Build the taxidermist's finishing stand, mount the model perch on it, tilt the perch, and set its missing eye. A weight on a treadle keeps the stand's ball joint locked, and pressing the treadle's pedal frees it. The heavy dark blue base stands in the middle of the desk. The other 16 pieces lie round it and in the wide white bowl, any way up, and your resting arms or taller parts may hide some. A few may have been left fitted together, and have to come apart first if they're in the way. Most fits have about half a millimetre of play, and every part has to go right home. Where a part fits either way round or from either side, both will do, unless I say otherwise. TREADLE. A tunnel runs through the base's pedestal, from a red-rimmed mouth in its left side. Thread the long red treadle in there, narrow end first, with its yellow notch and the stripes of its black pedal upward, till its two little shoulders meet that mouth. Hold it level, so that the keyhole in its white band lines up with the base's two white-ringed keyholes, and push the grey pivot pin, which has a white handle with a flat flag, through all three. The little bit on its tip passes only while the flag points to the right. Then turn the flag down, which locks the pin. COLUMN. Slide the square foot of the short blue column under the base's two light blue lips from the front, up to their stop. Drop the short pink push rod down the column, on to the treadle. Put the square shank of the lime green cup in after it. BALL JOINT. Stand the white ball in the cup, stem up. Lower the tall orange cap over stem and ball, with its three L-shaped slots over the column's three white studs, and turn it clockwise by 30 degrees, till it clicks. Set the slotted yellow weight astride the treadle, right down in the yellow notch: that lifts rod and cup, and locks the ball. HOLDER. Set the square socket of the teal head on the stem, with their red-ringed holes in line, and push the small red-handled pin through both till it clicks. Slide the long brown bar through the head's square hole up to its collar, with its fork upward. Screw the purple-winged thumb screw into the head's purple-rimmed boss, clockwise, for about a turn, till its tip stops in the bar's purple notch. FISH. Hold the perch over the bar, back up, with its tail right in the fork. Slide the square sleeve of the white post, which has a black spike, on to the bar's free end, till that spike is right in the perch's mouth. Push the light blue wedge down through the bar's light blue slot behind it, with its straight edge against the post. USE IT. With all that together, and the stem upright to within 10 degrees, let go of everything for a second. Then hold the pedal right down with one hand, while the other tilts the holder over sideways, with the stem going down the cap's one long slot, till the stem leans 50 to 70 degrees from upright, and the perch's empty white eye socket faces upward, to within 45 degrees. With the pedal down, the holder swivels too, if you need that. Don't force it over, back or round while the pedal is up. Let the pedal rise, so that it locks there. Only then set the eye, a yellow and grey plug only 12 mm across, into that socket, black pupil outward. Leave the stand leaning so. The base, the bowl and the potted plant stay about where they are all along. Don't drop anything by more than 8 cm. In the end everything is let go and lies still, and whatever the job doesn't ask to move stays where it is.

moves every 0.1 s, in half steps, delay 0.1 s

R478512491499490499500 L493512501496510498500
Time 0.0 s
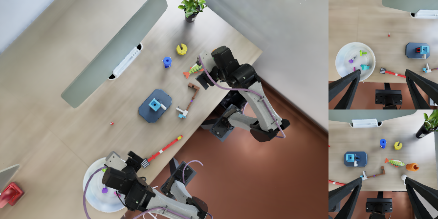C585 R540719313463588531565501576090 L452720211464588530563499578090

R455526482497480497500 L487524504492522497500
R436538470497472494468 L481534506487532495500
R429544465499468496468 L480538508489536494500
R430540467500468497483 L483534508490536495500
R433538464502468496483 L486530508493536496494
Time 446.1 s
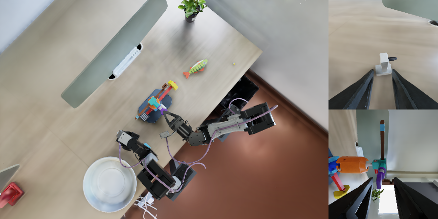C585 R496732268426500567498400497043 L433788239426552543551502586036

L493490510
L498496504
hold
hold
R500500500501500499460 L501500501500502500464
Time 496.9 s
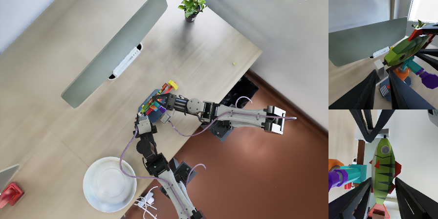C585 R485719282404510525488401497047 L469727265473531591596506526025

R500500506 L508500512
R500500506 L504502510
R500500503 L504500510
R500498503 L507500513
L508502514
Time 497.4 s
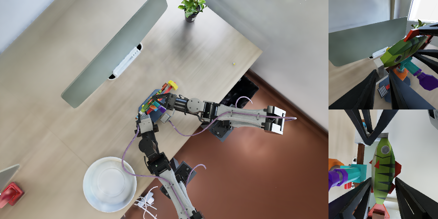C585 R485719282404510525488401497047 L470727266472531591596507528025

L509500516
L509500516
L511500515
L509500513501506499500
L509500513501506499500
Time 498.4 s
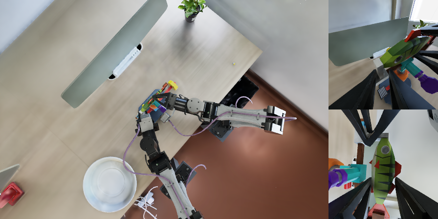C585 R485719283404510526488401497047 L470727267470531590595507529025

L500500500
hold
hold
R499500499500500500517
R499500499500500500517
R500500500500500500516
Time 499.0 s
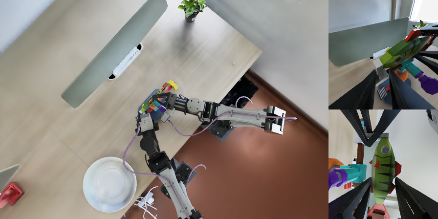C585 R485719283404510527488401497062 L470727267470530591596507529025

hold
hold
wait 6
R507500496500500500506 L496502496
R514502495500500500506 L490500493
R530502491 L491498484
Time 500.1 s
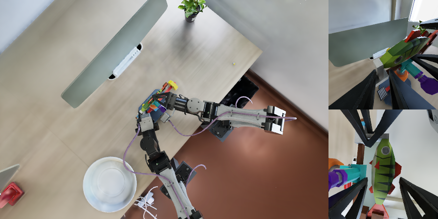C585 R485719283404510527489401497067 L470727267470530591596507529025

R543508490 L490496474
R553494483489504500500 L494492464
R556480481479508501500 L496486457
R539484483466514505500 L496484455499496501500
R520496492456518506500 L496484452496494498500
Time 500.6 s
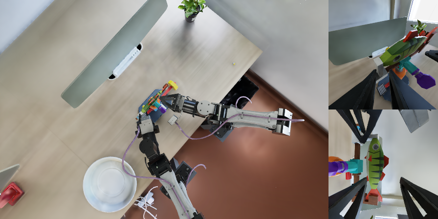C585 R494713279404505526495400501068 L472726264474532591596505526025

R503508500449522507500 L482496457482486489500
R498506504447524511500 L467504462471478483500
R500500506447526514500 L457500466464474479500
R500500506447528517500 L450508462461470476500
R500500506447528519500 L452522452456468473500
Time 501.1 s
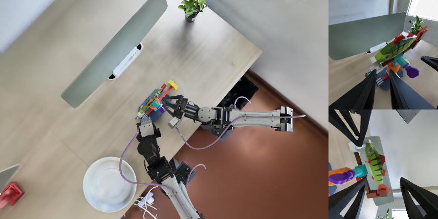C585 R495713277406508533502404528068 L473723260477544587597499526025

R500502506447528519500 L455530443451466471500
R500504508448528521500 L461530438451466471500
R501502507448528524500 L463530434451466474500
R501504504448528524496 L466538431451468474508
R500504503448528527500 L466546431450468476508
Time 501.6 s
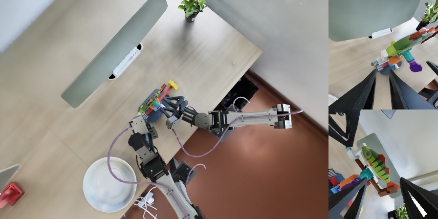C585 R494715276410510543516417554068 L470725255480568570592490537027

R500504503448530527500 L466556431449468474510
R501506501450530528500 L466560431448468477506
R501508501451530529500 L464568432448470477507
R503512503451530529500 L465572434450470478500
R503514503452530531500 L463582436451472480500
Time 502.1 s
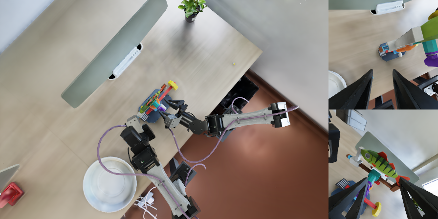C585 R494719274415513552534438571065 L469735248489588546585485550040

R503514500452530531500 L463586436450472481500
R501506501464524526500 L466560447462478489500
R503506503468522524500 L466560449465478492500
R503508503470522523500 L466562449465480492500
R501510499474518522500 L466560449466480493500
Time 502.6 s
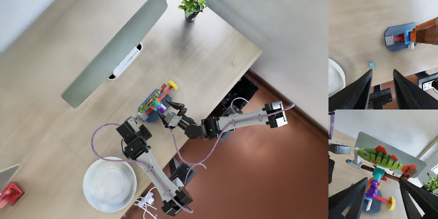C585 R494723273421515559550461577065 L467749243500597524579485560041

R500514497475518520500 L469574444462482492500
R501516499477518519500 L474578437461482490500
R501516499480516516500 L478574436461482490500
R501518499480516516495 L485584429457482486500
R503518500481516515495 L490582425457484486500
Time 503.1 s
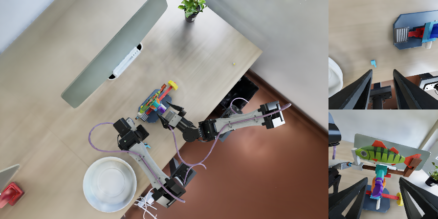C585 R494727272424516563559477578064 L465762239508599509574488566041

R503518500484514515500 L493578422458484487500
R500516503488512511500 L495570425462486489500
R498514507491510508500 L495558433469488493500
R498514507494510505500 L494548440473490498500
R500514508497508503500 L492542447477492499500
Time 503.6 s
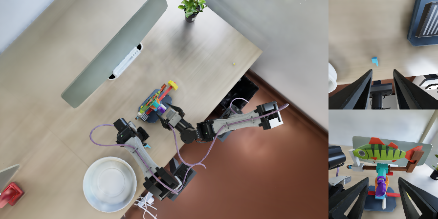C585 R493729272425516564563488576061 L467774233518598494570491571041

R500512511497508503500 L489536450479492501500
R501510510499508501500 L487534451480492502500
R500512508499508501500 L487532451480492502500
R500514508500508500500 L487530451480494502500
R501512510500508500500 L489530453482494501500
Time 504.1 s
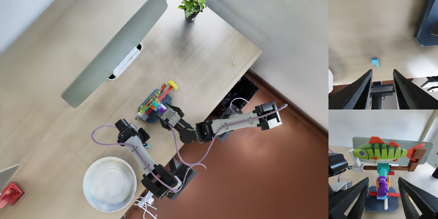C585 R492730271425516565564491576061 L468779231519598491569493572041

R502512511500508500500 L489528453482494501500
R502510511500508500500 L487524454482494501500
R504510513500508500500 L487518457482494501500
R505512511500508497500 L487514457483494502500
R505510511500506497500 L487512457483494502500
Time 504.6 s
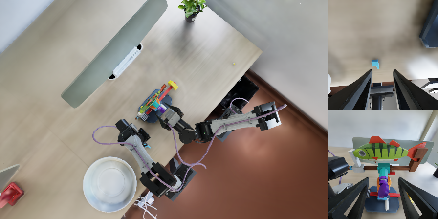C585 R492730272426516565564492576061 L468781231520597490569493572041

R505510509500506497500 L487510457483494502500
R504510507 L487510457483494502500
R503508503 L491510462484496501500
R501506501 L498506472487498501500
R501504501 L503502483492500500500
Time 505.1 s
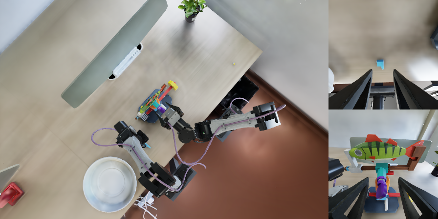C585 R492730273427516567567492574061 L466783227519597485567498574041

L505498490
L504498496
hold
hold
hold
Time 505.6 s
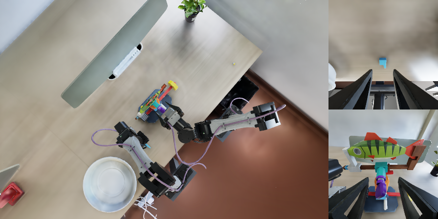C585 R492731273428517567567491574061 L466783225519597483567500574041

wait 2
R487504509504500499500 L503516500
R475506518507498496500 L506528497503500500500
R473506517507498496500 L504532499
R470498512506494500500 L498532504506500503494
R470486506503492506500 L493528512507500504494
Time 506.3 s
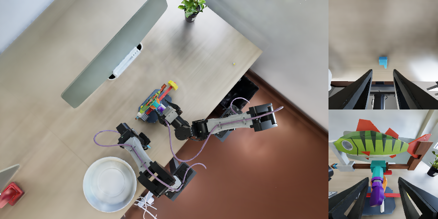C585 R491734277431518570568486572061 L469786223521596481567500574040

R469482505501492507500 L493528512507500504500
R470482503500494508500 L493526512507502504500
R470480500500492508500 L494524511507502504500
R472476499498492510500 L494522511507502504500
R472474502498494510500 L494522511506502503500
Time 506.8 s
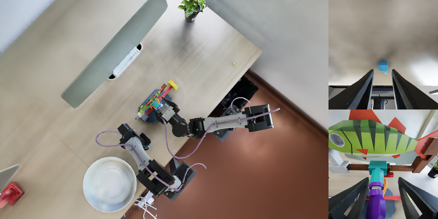C585 R488736280431519569568484572061 L469790222520596481567500574036

R475472499498494510500 L494520511506500503500
R477474496500494508500 L493514512506502503500
R482476492500494508500 L493508512506502503500
R483476491500494508500 L493506512506502503500
R485476492500494508500 L494506511506500503500
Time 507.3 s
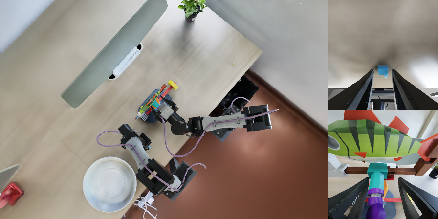C585 R486736281430519569568485572061 L469792222520596482567500574036

R485474492500494508500 L494504511
R488478493500494508500 L495504510
R492486494500496506500 L498502507
R497494497 L500502506
hold
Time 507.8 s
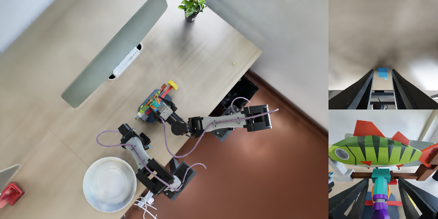C585 R484733280428516568566487574061 L468793224519597483567500574036

hold
hold
hold
hold
R499500501500500500491 L501500499500500500488
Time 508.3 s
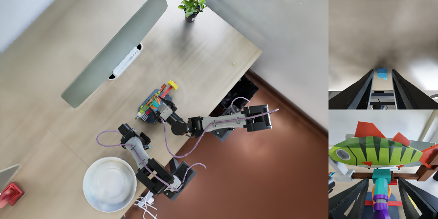C585 R484733280428516567566487574061 L468793224519597484567499574036

R497500503500500500491 L500500500500500500488
R497500503500500500490 L500500500500502500484
R497500503500500500494 L500500500500502500489
L499500499500500500494
hold
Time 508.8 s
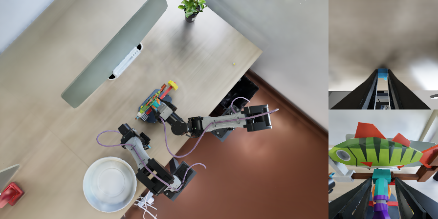C585 R484733280428516567566488574047 L468793224519597484567499574019

hold
hold
L500500500500500500482
hold
hold
hold
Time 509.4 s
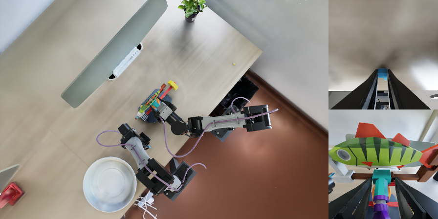C585 R484733280428516567566488574047 L468793224519597484567499574018

hold
R501502501500500500494
R501502501500500500494
hold
hold
hold
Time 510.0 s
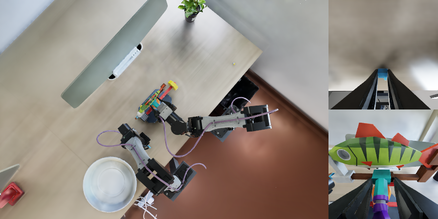C585 R484733280428516567566488574043 L468793224519597484567499574018

hold
R501502499500500500495
R501502499500500500495
R500502500500500500495
R500502500500500500505
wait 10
R501502499500500500490 L500480500
R501500499 L499460499
R500502500 L497432506503500503490
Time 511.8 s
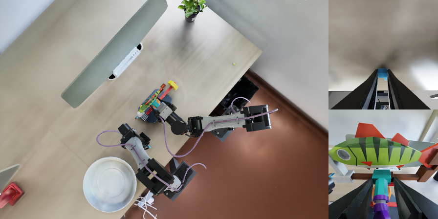C585 R484733280427516567566488574042 L468793224519597484567499574018

R501500499 L493404512508500509490
R503500500 L489394518512500513490
L491386520516498518490
L494390520518498519490
L498390521520498522490
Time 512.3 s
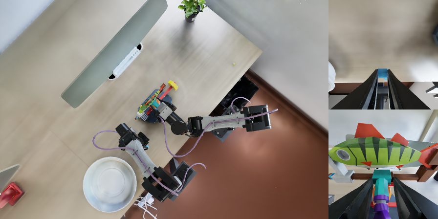C585 R484733280427516567566488574041 L467779226514598489567499574018

L497416517515498516490
L494414520518498522490
L492410524520496525490
L492408527523496528490
L486398529529496531490
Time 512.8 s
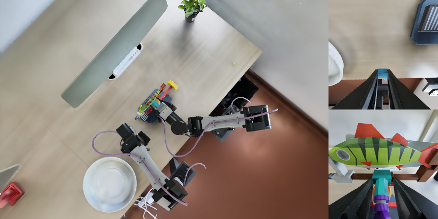C585 R484733280427516567566488574041 L467764230503600501567498574018

L483404529529496531490
L484412526526496531490
L485430522520496525490
L482436522520496525490
L479440522519496523490
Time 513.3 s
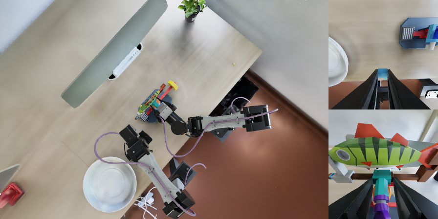C585 R484733280427516567566488574041 L467754233492599512567496574018

L479440522520496525490
L479440522520496525490
L479440522520496525490
L479442522519496523490
L479444522519496523490
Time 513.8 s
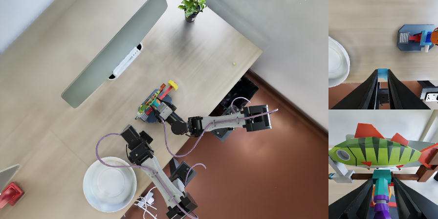C585 R484733280427516567566488574041 L466750234487598516567497574019

L478444523519496523490
L479446522519498520490
L480450519516498518490
L481454518515498516490
L482456516515498516490
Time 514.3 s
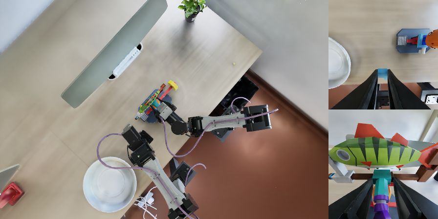C585 R484733280427516567566488574041 L466748235483597519567497574019

L483460514514498515490
L483460514514498515490
L484464512512498513490
L490476510508498512490
L494490505503498506490
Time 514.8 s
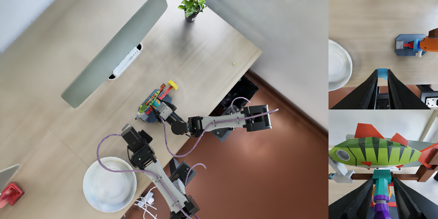C585 R484733280427516567566488574041 L464743237478594524567497574019

hold
hold
L500504500
L500504500
L500504500
L500504500
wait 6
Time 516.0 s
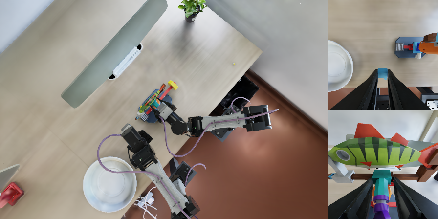C585 R484733280427516567566488574041 L464742237476594524566497575019

hold
hold
R499500499500500500514 L497474511512500510490
L494446522523498522490
L490424531533498532490
R495494494498496504492 L489408535540498540490
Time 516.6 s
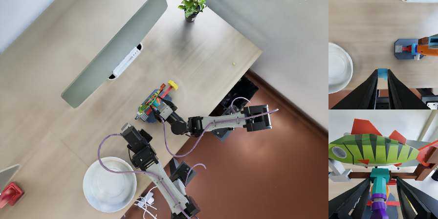C585 R485734281429517569567486573053 L463738240470590531567497574019

R493492490497494506500 L486410535541496541490
R496492487497494506504 L485422533541494541490
R508490482500496506513 L485436533538494538490
R518488475498496504510 L485440533538494538490
R527488467497490500500 L482438536543494540490
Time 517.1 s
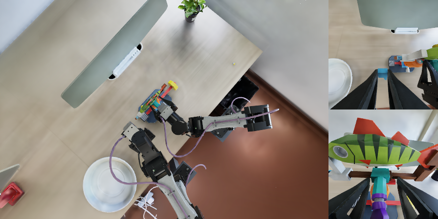C585 R486733279428516568566486574058 L462724246451571550568495573018

R532486464496482496500 L482436536544494541490
R535490467495478491500 L483440535545494540490
R531496466493476490500 L483442535545492540490
R514508468493478490500 L485454531544494538490
R501518472495484491500 L488462528543494537490
